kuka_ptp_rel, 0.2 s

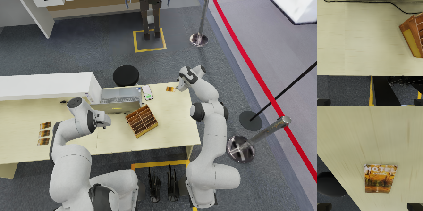R joints -13 68 14 -59 33 128 120, 792 -214 79, 17 61 -77, -97 23 -3, 71. L joints 8 -34 11 -156 6 120 58, 325 363 331, -4 -2 -100, 2 -100 2, 78. Camera -84 9 1253, 49 -3 -87, -9 -100 -2

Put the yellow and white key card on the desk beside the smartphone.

R: PTP_REL {A1 -0.28, A2 -0.71, A3 0.05, A4 -0.54, A5 0.02, A6 -0.18, A7 0.05}
R: GRIP(71.8)
